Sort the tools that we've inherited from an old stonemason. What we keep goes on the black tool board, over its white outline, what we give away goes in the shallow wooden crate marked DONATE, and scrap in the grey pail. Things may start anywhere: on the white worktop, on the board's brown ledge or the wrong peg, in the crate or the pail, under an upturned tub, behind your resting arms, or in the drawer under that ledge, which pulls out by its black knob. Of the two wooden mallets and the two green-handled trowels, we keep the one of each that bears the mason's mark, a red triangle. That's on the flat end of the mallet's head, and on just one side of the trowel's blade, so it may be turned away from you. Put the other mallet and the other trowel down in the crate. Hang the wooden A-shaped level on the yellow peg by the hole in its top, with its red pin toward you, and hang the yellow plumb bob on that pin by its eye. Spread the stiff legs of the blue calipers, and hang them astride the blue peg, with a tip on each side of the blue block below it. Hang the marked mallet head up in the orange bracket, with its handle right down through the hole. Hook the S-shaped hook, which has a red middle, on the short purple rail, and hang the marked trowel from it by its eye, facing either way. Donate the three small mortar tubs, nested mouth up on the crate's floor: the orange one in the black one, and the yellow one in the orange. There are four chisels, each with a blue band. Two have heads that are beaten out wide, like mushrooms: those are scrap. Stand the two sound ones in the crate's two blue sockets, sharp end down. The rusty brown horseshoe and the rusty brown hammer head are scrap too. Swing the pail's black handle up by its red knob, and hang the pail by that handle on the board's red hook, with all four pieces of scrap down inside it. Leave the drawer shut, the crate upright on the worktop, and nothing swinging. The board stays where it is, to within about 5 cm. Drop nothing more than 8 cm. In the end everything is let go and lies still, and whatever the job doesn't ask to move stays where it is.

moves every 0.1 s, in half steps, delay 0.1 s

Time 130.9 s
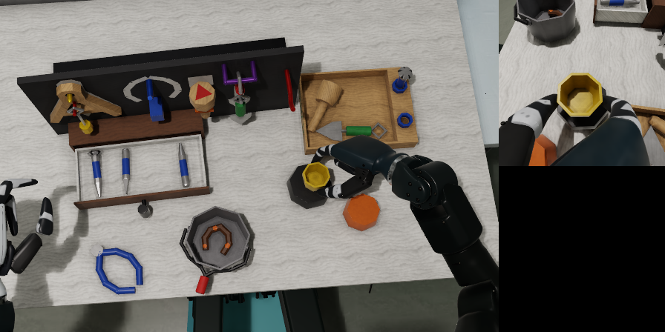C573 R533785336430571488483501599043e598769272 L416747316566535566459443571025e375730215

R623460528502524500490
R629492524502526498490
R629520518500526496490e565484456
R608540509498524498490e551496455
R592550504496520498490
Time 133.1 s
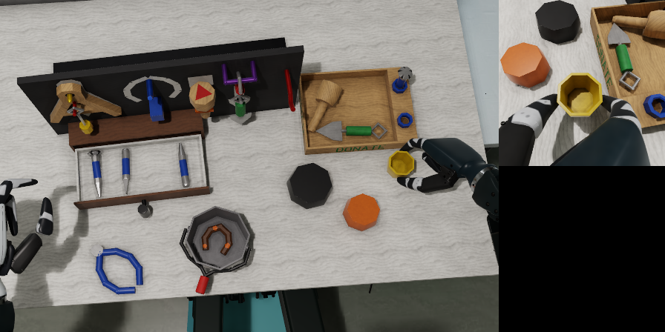C573 R569795342430571509509497600043e613768259 L416747316566535566459443571025e375730215

R498526496
R496516496
R498506498500500502514
R500504500500500500512
R500506500498500500522
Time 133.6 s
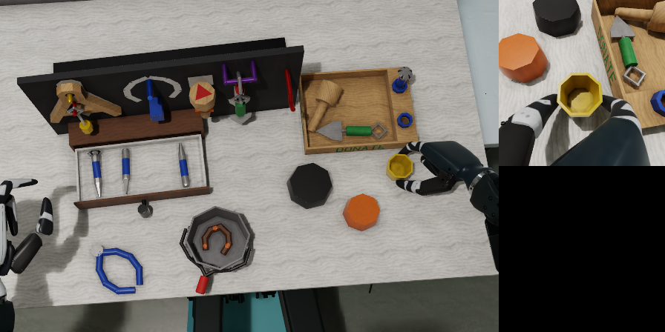C573 R569798341430570509509497600044e612769258 L416747316566535566459443571025e375730215

R500504502498498500515
R500502502500498500509
hold
hold
hold
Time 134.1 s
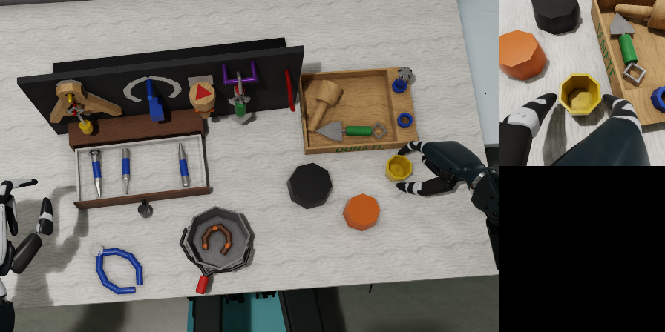C573 R570798342430570508509497600055e613769259 L416747316566535566459443571025e375731217

hold
R506494498 L528510506496508502500
R514486499 L557520512492518503500
R526476498 L597524522488528505510
R536466498 L621526528486532505510
R540462501 L634524530488532507520
R538464500 L640522531487530509517
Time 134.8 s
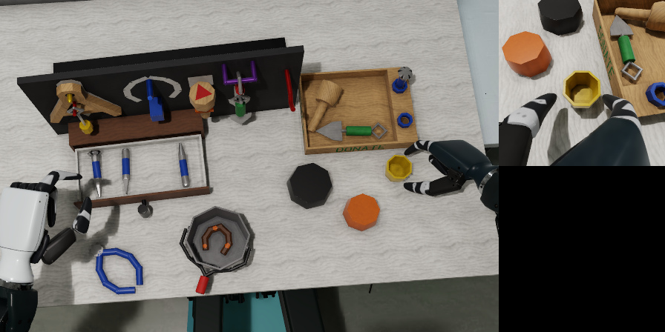C573 R574794341429570507508498600055e614767258 L437756320575546547478451584037e378737227

R524478500 L642520533487530509522
R512490501 L644518531487530511517e552546599
R504496500 L642520533487528513522e562544602
L640524533487526513516
L640526533489528515521
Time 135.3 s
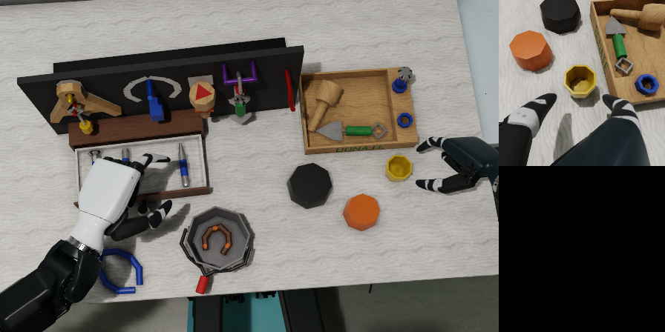C573 R577791341430571508509497600055e616764258 L467764326577559523501462592064e388746246

L642530531487528517516
L640534531487528521518
L640536531487528523513
L636542529486528527509e620496594
L637544525486530529505e631494584
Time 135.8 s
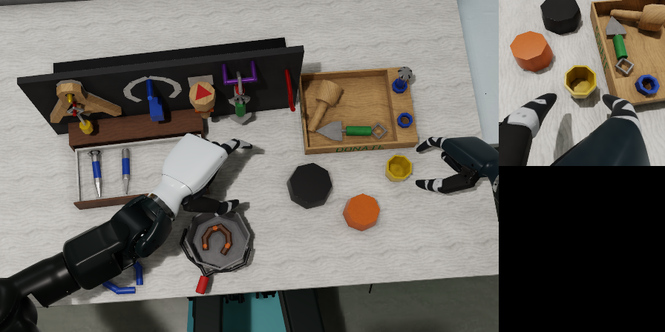C573 R577791341430571508508498600055e616764258 L500776333565576495531480593089e412747272

L623546518486528527500
L607544517488524527500
L577538513491518523500
L557530512493514520500
L532514506497508512500
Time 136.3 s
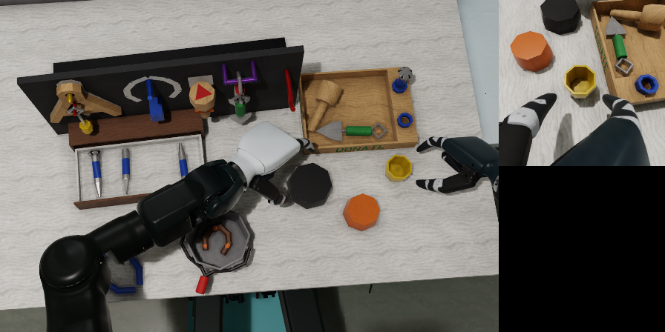C573 R577791341430571508508498600055e617764258 L523788336545586476550498587090e435744284

L514502505
hold
hold
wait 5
L502518498
L506536494
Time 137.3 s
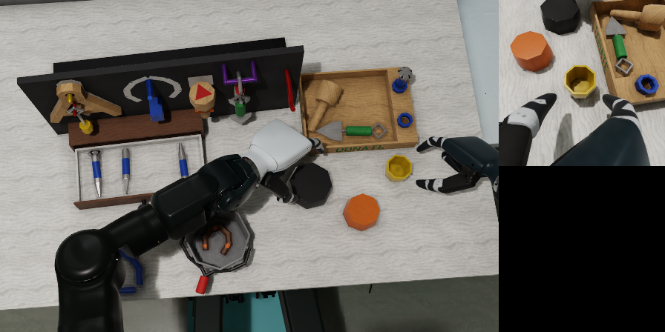C573 R577791341430571508508498600055e617764258 L524788337543587476551499586090e440744286

L511546491
L511548487
L511542491
L509538491
L506524492498502498493
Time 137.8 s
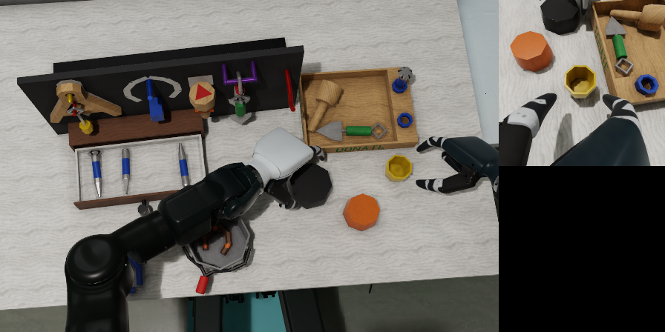C573 R577791341430571508508498600055e617764258 L526798336543587476550499586090e442748285

L504512494498502498493
L502502498500500498486
L504500498500500498488
L504500498500500498460
L502502498500500500460
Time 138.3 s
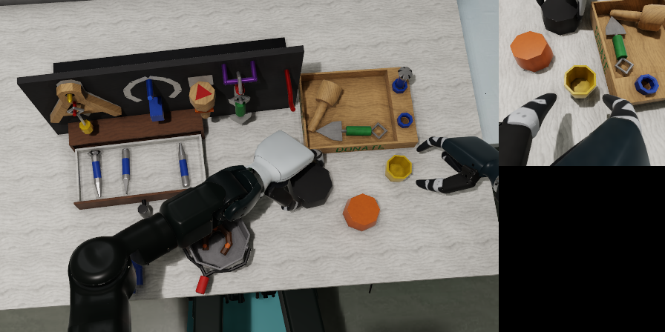C573 R577791341430571508508498600055e617764258 L526799335543587475551500586078e443749284

L502502498500500500460
L502500498500500500460
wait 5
R488476497510498507500 L500484500
R478450495519494513500 L498468500
R452426491531492518509 L498452502
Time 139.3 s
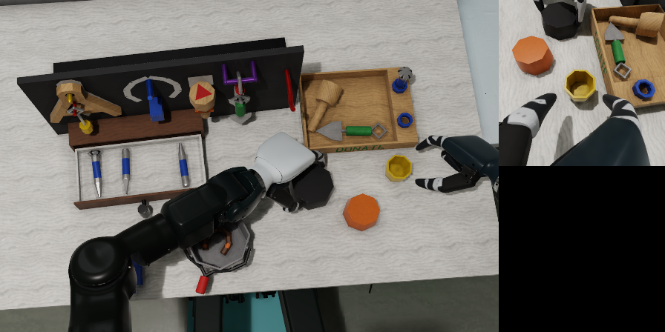C573 R575785341426567511507492599055e616765257 L527798334543587474552501586078e442749284

R435418488535490520509 L496440508500498496490
R411418482535488522514 L483422491489496477490
R397426484533488522512 L468408472481492459490
R385430485531488522515 L440400470475488444490
R380432488531490522511 L424402471472484438490
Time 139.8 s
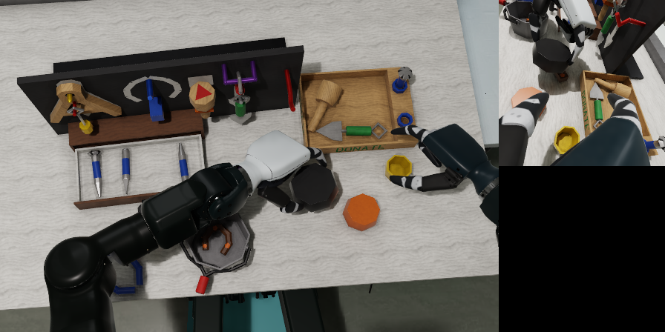C573 R558766339416551521502466594071e613770256 L525782329559574467550500587078e433748282

R376436490531490522513 L409406482474482434490
R370436490531488522510 L405410488476480432490e415562423
R366440492529488522512 L400420500478478433490e433566420
R364440491529488522509 L399426508480476433490
R364442493529488522506 L398432524482472433490
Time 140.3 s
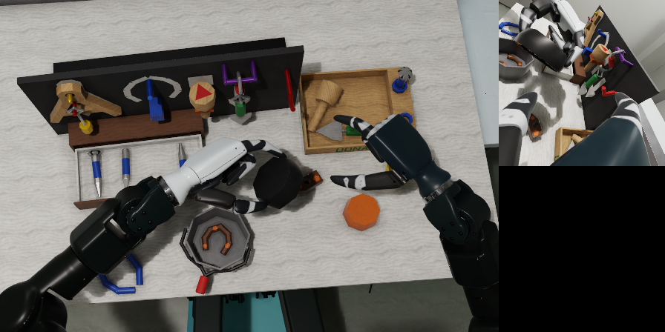C573 R528751338408529525504442581089e596779262 L503757325594515468533495594078e414760266

R362444493529488522500 L400434534486470433490
R374452494527488520500 L411444543490468439490
R388458495523488517500 L423454549491468445490
R414468499517492515500 L447464543497476458490e541552481
R432476500513494511500 L462472538498480468490e549546491
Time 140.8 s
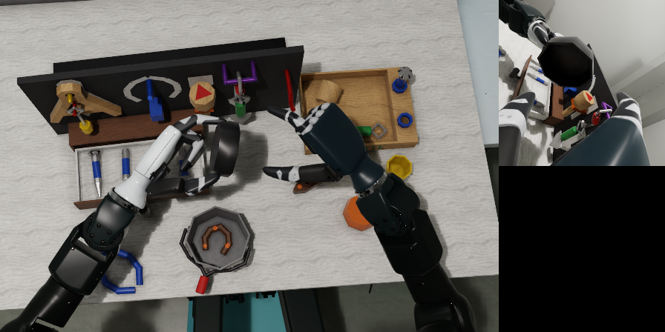C573 R503741338403511523507426567090e578782269 L484743335594466492506492600078e412771256

R460486499508496506500 L481482523499488480490
R482494499 L491494509499496492490
R494498500 L496498504
L494496504
L494496504
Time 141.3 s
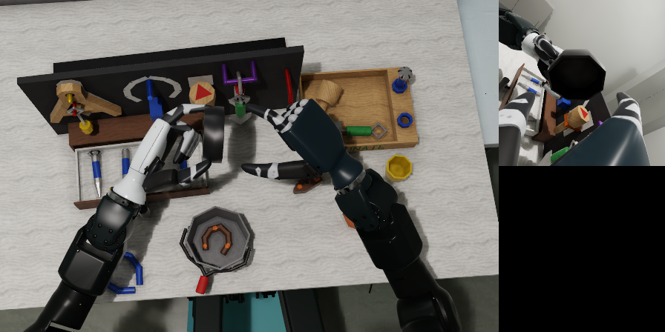C573 R498739338403507521508425565090e572782271 L482741337591459496501493600078e417776255

L496496504
L498498502
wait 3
R480500503492500499500
R462502506482498501500
R454500503486496501500
R456496501494496502500
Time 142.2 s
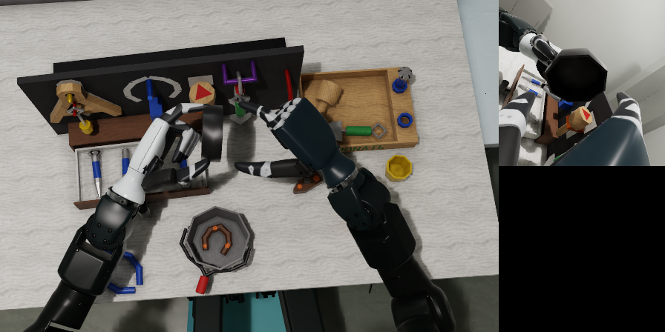C573 R493740339402509520508429570090e569782272 L482741338591458496501493600078e417776255

R462498506
R464500506
R478498501500500500488
R490498495498500500488
R498498496498502500460
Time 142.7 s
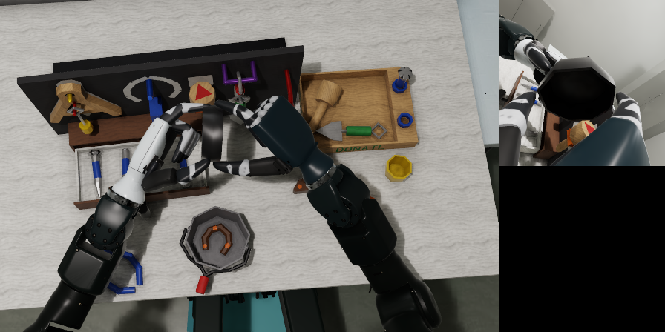C573 R486740339402509519507430571086e564781273 L482741338591458496501493600078e417776255

R500498496500500500460
R500500498500500502460
R500500498500500502460
R500500498500500500460
hold
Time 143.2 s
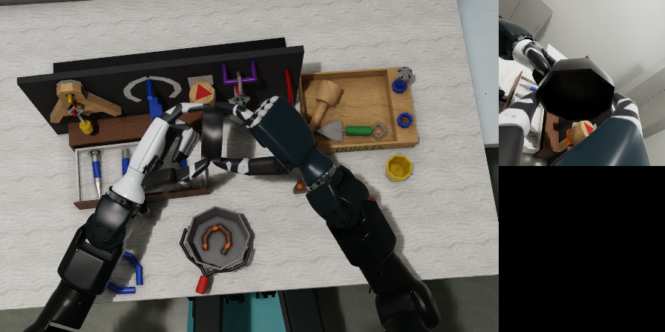C573 R486740339402509520508430571080e564781273 L482740338591458496501493600078e417776255

hold
L500500500500500500514
L500500500500500500509
L500500500500500500518
L502500500500500500512
L492494501500500500508e508508497
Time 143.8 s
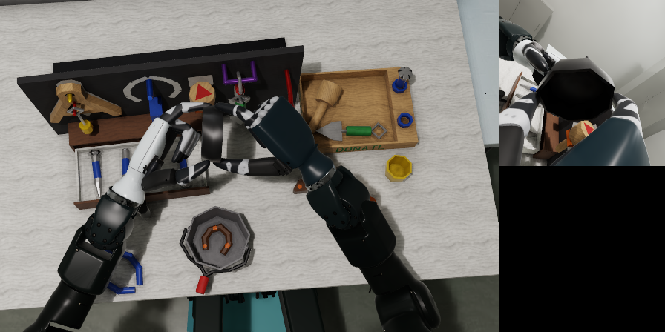C573 R486739339402509520508430571080e564781273 L482740337591458496501493600086e417776255

L482488501e504506496
L470480502
L464478502
R517510481497494486490 L460476499
R534520462496490472490 L462476500
